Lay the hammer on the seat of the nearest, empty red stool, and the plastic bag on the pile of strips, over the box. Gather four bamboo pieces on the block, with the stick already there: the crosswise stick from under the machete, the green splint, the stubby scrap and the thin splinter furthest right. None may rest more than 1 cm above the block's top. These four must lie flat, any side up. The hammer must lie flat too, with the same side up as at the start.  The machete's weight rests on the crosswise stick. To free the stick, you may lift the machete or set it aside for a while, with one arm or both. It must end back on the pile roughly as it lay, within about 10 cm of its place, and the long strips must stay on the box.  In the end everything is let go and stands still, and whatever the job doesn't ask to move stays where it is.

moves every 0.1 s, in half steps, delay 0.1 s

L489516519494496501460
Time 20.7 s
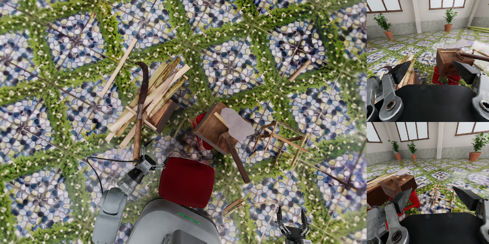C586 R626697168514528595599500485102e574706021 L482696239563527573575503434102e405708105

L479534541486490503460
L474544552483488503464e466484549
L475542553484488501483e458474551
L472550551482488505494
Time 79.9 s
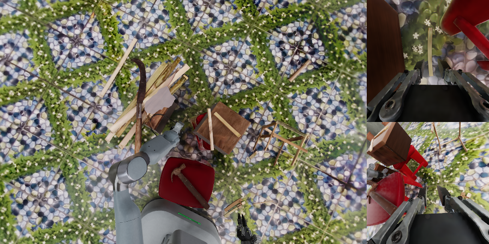C586 R587753131506570571581538456028e607643012 L496815259514597522585500448034e446665213

R537528460499522497500
R541538448497526498500
R543542455497526498500
R546544461497526498500e457532478
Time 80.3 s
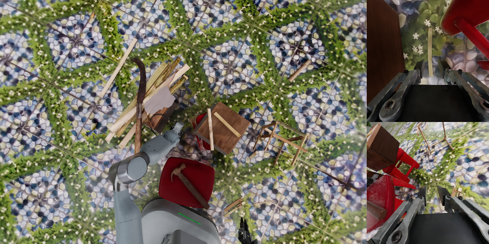C586 R594759122518571568574536443028e597645005 L496815259514597522585500448034e446665213

R548546462494526498500e456538479
R529530476496516499500
R527532485496514499500
R541544482494520498500
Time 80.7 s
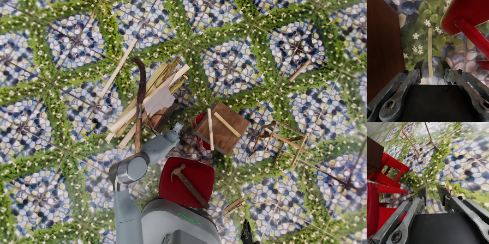C586 R602766116529573562565533432028e590651003 L496815259514597522585500448034e446665213

R551552479494522498500
R534534487496514499500
R534536489494514498500
R543546491494518498500
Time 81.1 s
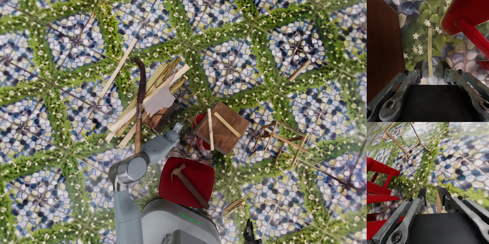C586 R610774113537575555556529423028e588659003 L496815259514597522585500448034e446665213

R550554491492520497500
R533538494494514498500
R532538500493512500500e486552510
R542548500491516499500
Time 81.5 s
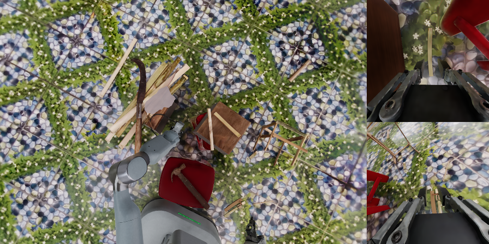C586 R618783111544577546547524415028e586669004 L496815259514597522585500448034e446665213

R552554502491520499500
R533538501494512501500
R534538504494510498500
R541550504491514499500
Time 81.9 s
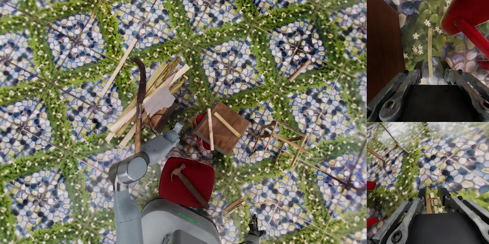C586 R626791111549579537538518409028e584681008 L496815259514597522585500448034e446665213

R549556507491516499500
R534538507494512498500
R532540507493512500500
R539550510490512500500
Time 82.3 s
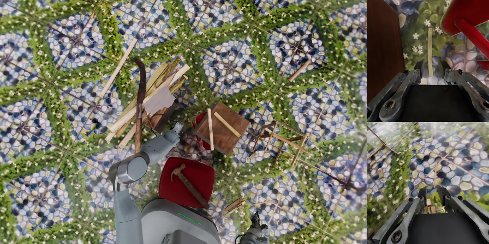C586 R634800111553580527529512405028e584692014 L496815259514597522585500448034e446665213

R548552511488514499500
R533538508493510500500
R525532510496508499500e493538532
R523532506494508501500e493536532
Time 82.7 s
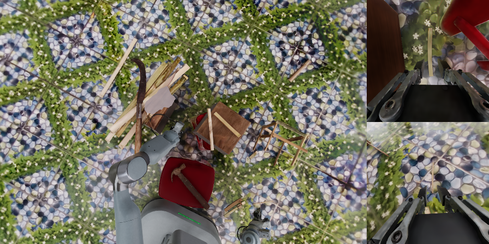C586 R642808113555581517522506403028e585702022 L496815259514597522585500448034e446665213

R522528508494506501500
R520522506496506499500
R514520505
R511516505497504501500
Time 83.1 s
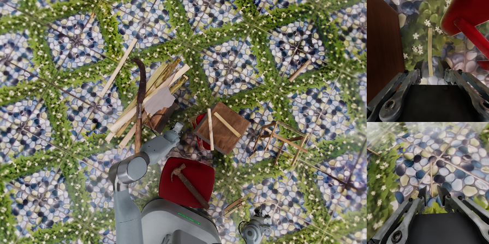C586 R646813114556582512517503402028e584708028 L496815259514597522585500448034e446665213

R511512505
R509512508498502499500
R508514503497502501500
R508514503497504501500
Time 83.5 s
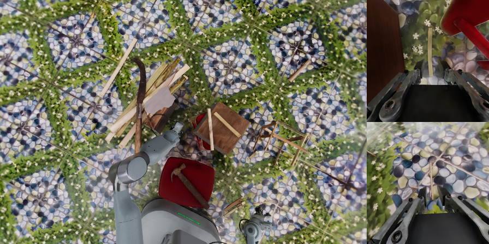C586 R648816114557582509515501401028e584710030 L496815259514597522585500448034e446665213

R507508505
R501504506
hold
hold
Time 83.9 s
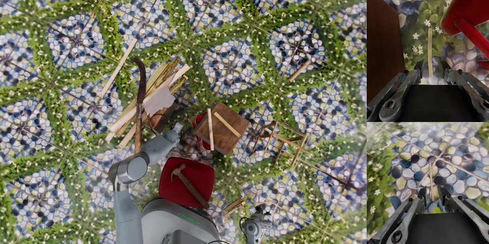C586 R649817115557582508514500401028e584711032 L496815259514597522585500448034e447666213

hold
L499520502
L499540504
L497556508
L497562515
L497550515
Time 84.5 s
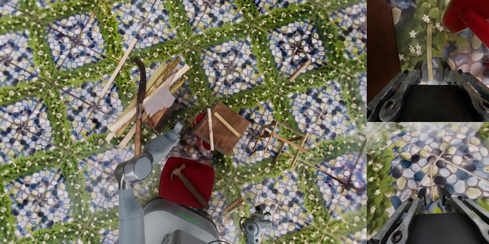C586 R649817115557582508514500401028e584712032 L497823259514597522585499447034e451672212

L496536512
L499526512
L500522510e506532487
L498512506500498500492e498520492
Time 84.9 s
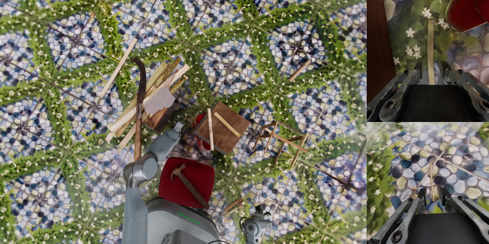C586 R649817115557582508514500401028e584712032 L497830261514597522585500447034e455679210

L498504503500498500492
L498500503500498500484
L499500502500498500484
L500500500500500500486
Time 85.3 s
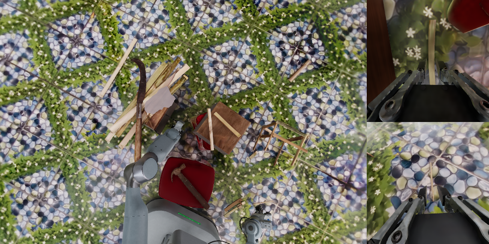C586 R649817115557582508514500401028e584712032 L497831262514597522585500448020e455681209

L498500499500500500489
L498500499500500500490
L500500500500500500494
L500500500500500500494
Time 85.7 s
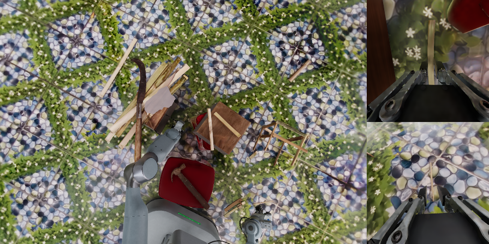C586 R649817115557582508514500401028e584712032 L497831262514597522585500448015e455681209

L498482496500500500494
L495464494
L495446494
L497438491
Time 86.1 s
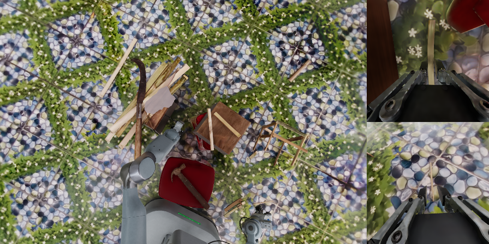C586 R649817115557582508514500401028e584712032 L496827261513597522586500448015e452677210

L501462491
L505486493e486494500
L501500496e491506496
hold
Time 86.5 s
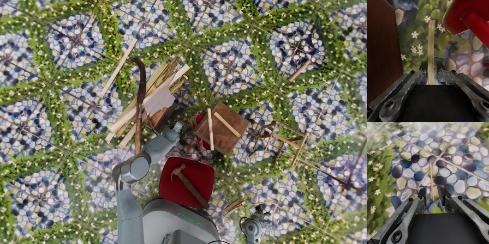C586 R649817115557582508514500401028e584712032 L496820260514597522585500448015e447671211

hold
hold
hold
L497472508501506498490
L499442512503514495490
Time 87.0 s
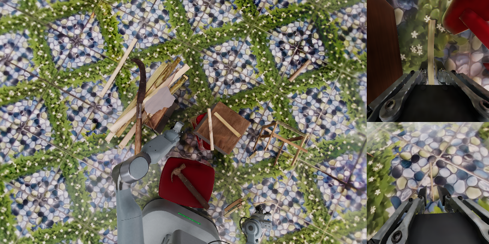C586 R649817115557582508514500401028e584712032 L495820260514597522585500447015e446670211

L504408519507522490490
L509390516506528487490
L507382517506530487490e423432485
L509382516505530489490e423442478
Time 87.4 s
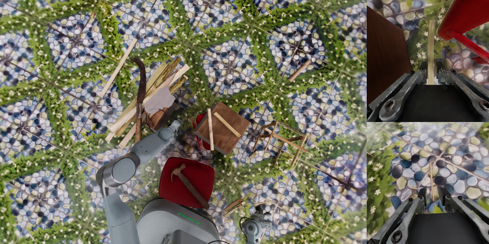C586 R649817115557582508514500401028e584712032 L495801264523594523575498433015e436658211

L517382514505530486490
L524378519505532486490
L518382520505530489490
L515382520507530490490e455458477
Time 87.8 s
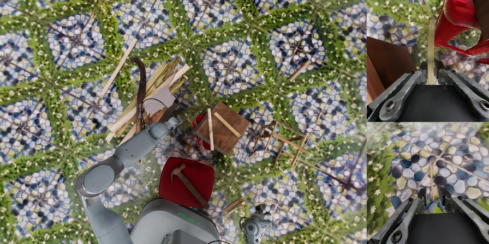C586 R649817115557582508514500401028e584712032 L497778267536591520557495418015e423646207

L521382519507532490490e463466477
L528380519507534490490
L537380521508534491490
L537384523509534494490
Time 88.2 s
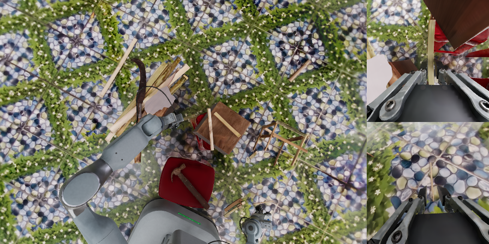C586 R649817115557582508514500401028e584712032 L501755270546588513535496406015e418638204

L548394519508536498490
L562396516509536501490e533472513
L565424511508530503490e542480517
L568446508507524505490
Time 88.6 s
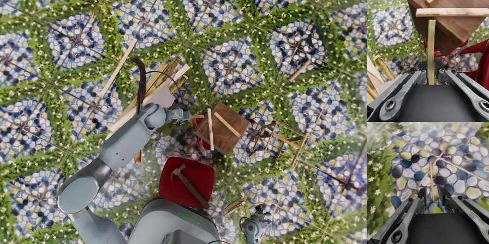C586 R649817115557582508514500401028e584712032 L511735272548587505510501400015e423631205

L565462501506524509490
L542472502504514505490
L545478502505514503490
L556482500507518507490
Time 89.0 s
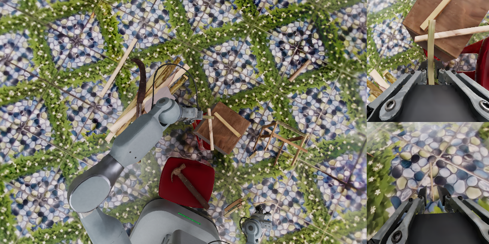C586 R649817115557582508514500401028e584712032 L522728273545589502496504400015e433627209

L577478495507522507490
L552482499505516503490e540504513
L548488504507514505490e538510512
L560494500507518505490
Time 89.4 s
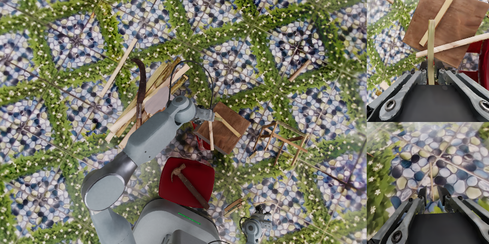C586 R649817115557582508514500401028e584712032 L533724273541591501483509402015e443625212

L579490494507524505490
L549492500505514503490
L547496503508512503490
L559500502509518504490
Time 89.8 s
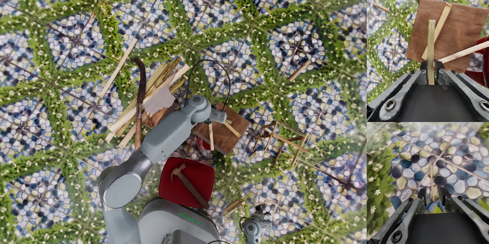C586 R649817115557582508514500401028e584712032 L545723272538593500470512405015e455626213

L578500496509524504490
L550500501506514502490
L548502504507514500490e539520503
L558506504509518501490e553526500
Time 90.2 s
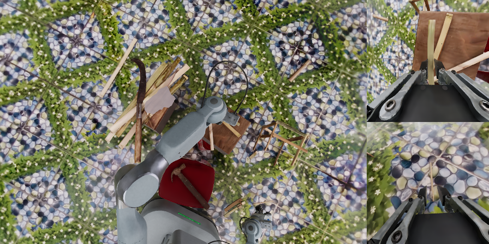C586 R649817115557582508514500401028e584712032 L557723272536593501458517411015e467627214

L579506494509522501490
L552504499506514502490
L544518503506512502490
L547532506509514501490
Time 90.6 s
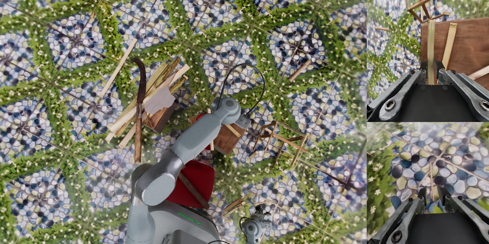C586 R649817115557582508514500401028e584712032 L569724272535594502447522418015e477631213

L546534497506514502490e544540496
L519532501503506499490e517538500
L506532502
L501522498498500499514
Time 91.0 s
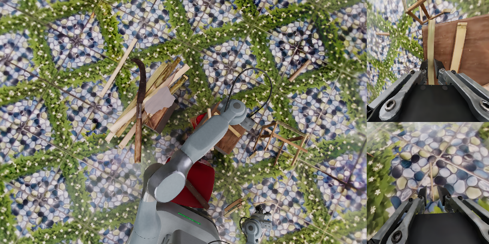C586 R649817115557582508514500401028e584712032 L576731272535594503441525423015e484637213

L501508498500500500514
L503498499500500500511
L504498498
hold
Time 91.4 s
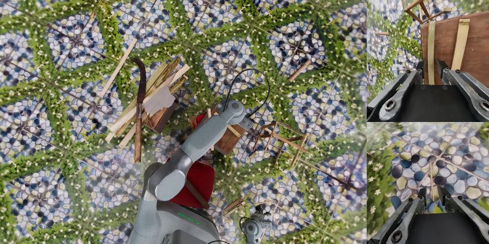C586 R649817115557582508514500401028e584712032 L576733273535594503441525423028e484638213

L502500497
hold
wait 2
L496484499
L491468499
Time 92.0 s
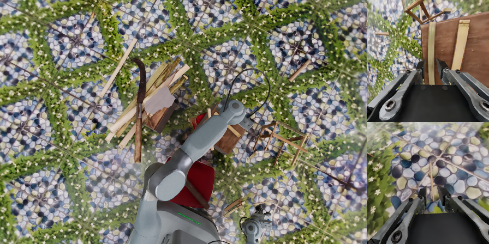C586 R649817115557582508514500401028e584712032 L576733272535594503441524423028e484638213

L491452503
L490448500
L496468499
L499488502e491504503
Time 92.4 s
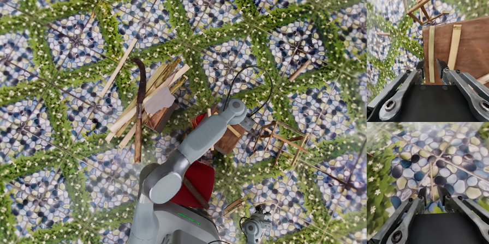C586 R649817115557582508514500401028e584712032 L574725272535594503441524423028e481634213

Le493510503
hold
hold
hold
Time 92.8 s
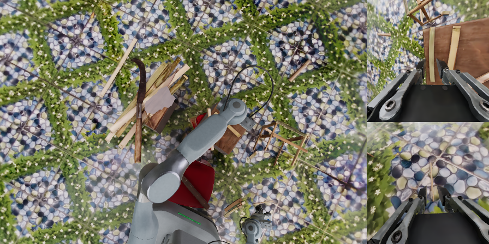C586 R649817115557582508514500401028e584712032 L574724272535594503441524423028e480634213

hold
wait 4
R510518500 L491472499
R522536500 L482444497
R524542497500498500500 L470430498
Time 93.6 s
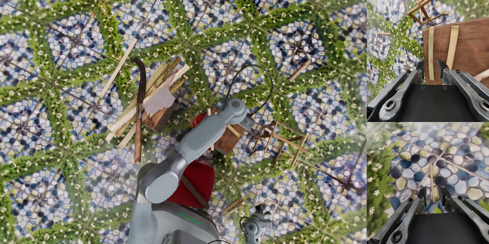C586 R651819115557582508514500401028e585712033 L572721272535594503441524423028e478633213

R523538499 L461438490
R521536498 L455444488497502501500
R514524500 L474464489e471486500
R510518500 L465478491499502502500
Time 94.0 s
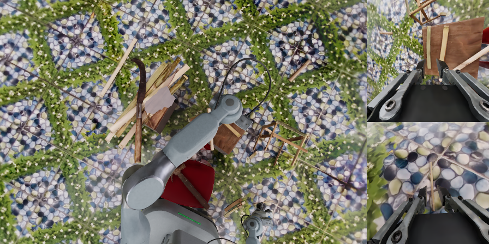C586 R655826115556582509515501401028e586714037 L564709272534594502441524423028e469625213

R508516503 L445484484
R509516504 L431480487498502503500
R506512502 L455486488
R506510502 L456492487498502503500
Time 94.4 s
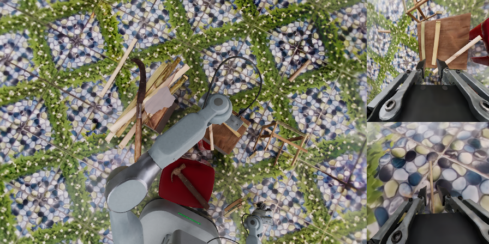C586 R657829115556582509514500401028e586716039 L553705270533594501441522423028e459622213

R505512503 L440494485496502502500
R508512503 L428492489496502502500
R503508502 L454496490
R502506501500498500492 L455494488
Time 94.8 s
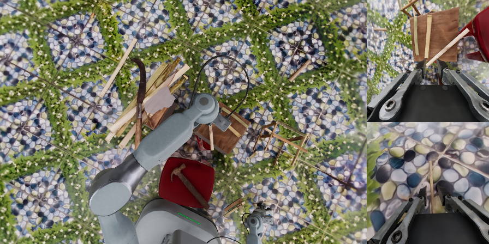C586 R658831115556582508514500401028e587716041 L541704268532595499440519422028e449621211

R498504503500498500492 L440494485498504503500
R497506501500500500492 L426492488
R497506498 L454494490
R495504497499500502487 L452494489498502503500
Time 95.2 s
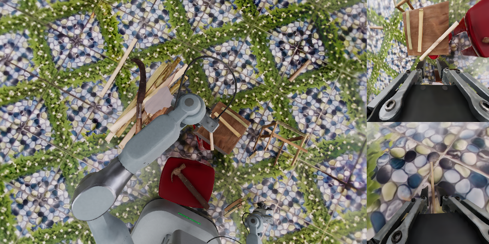C586 R659831116557582509515501401019e587717041 L530702267531595497439518423028e440620209

R496504495499500502488 L441492486
R496504495497500501490 L429490490498500503500
R498504496497500501494 L452494489
R497504498500500500494 L454496490497502501500
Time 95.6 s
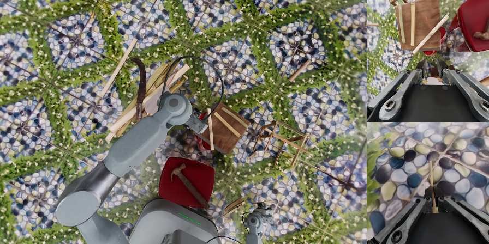C586 R659832116557582509515500401007e587717042 L518701265529596496439515423028e431619206

R498502499500500500495 L440494488496504502500e468486480
R497502498 L434492491e464482478
R497502498 L462494491
R497502498 L487498494
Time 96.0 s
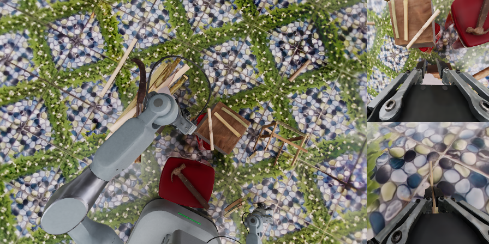C586 R659832116557582509515500401007e587717042 L507699263528596494438513423028e425617203

R497502498 L501500496
R489486498
R482474497
R491470503
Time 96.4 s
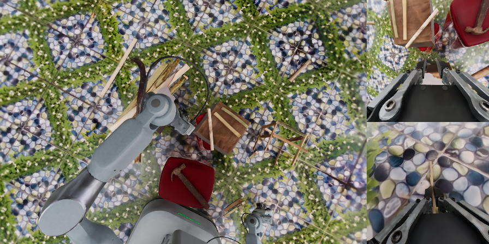C586 R656831114556582508515499401007e586716040 L506699263528596494437513423028e424617202

R502466508 Le512478496
R503470507 Le515474496
R501472506
R504474505
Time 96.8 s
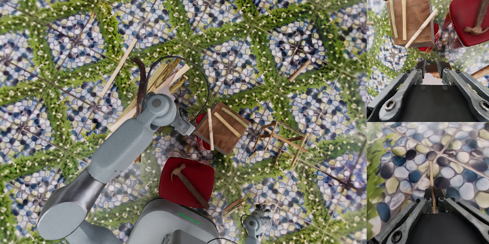C586 R654827114556582508515499401007e585715037 L506699262527596493437513423028e425614202

R504476505
R503478507e491498492
R504478505e491498492 Le512476496
R503480507 Le515476496
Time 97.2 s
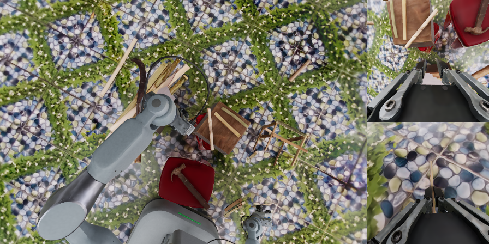C586 R653824114556582508515499401007e585714036 L506699262528596493437513423028e425614201

R505486506 L496500502
R507490507
R508490506
R510490507
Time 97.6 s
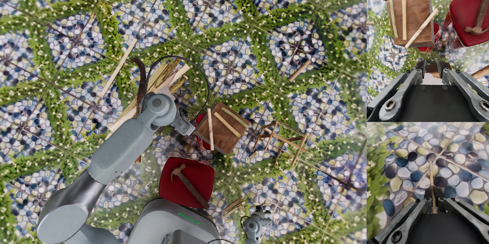C586 R652823114556582508515499401007e584714035 L506699262528596493437513423028e427611201

R510492507
R510492507
R508492506
R507494505
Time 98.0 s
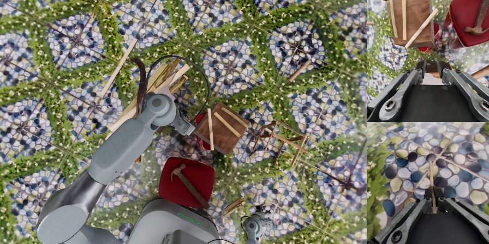C586 R653823114556582508515499401007e584714035 L506699262528596493437513423028e427611201

R505496503
hold
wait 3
R497484525499490502494
R493470549496480502494
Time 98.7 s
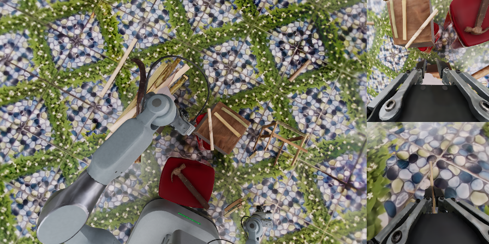C586 R653822115556582509516500401007e585713035 L506699262528596493437513423028e427611201

R489452580495470504494
R481444594495462507494
R480434603498460506494
R477434601498460506494
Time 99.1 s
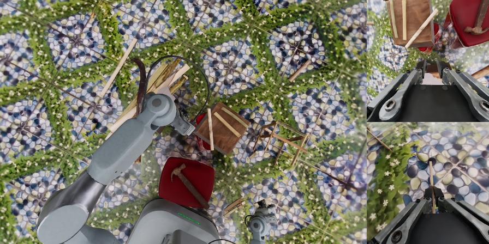C586 R652812130551584518538497407007e593710037 L506699262528596493437513423028e427611201

R470434600498460506494
R471430599501460506494
R467428597504462505494
R468428592505462506494
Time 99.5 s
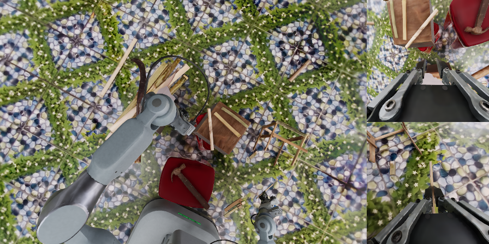C586 R647798150541586530562498422007e604706041 L506699262528596493437513423028e427611201

R461426592507462507494e573452528
R463424589507462507494e577444533
R463424586508462506494
R458424583510464507494
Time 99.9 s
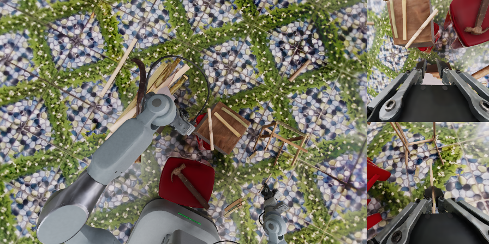C586 R640783169526586544581506442007e617697047 L506699262528596493437513423028e427611201

R455424579513466509494e550452530
R457422580516466509494e553446532
R457422573516466509494
R451424571516466509494
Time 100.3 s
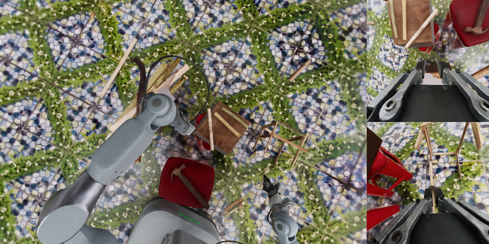C586 R630766186507581558592516465007e626689053 L506699262528596493437513423028e427611201

R454426570516468509494
R450426570516468509494e534464545
R448432571512468504494e537458555
R444434573511466502494
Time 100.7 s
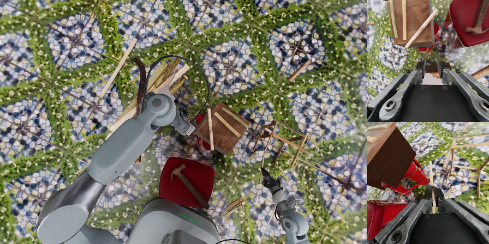C586 R619750201487574566596525491007e631684061 L506699262528596493437513423028e427611201

R446450560509470501494
R456464550506478499494
R455472544503480499494e519472557
R468478532503484499494e517472543
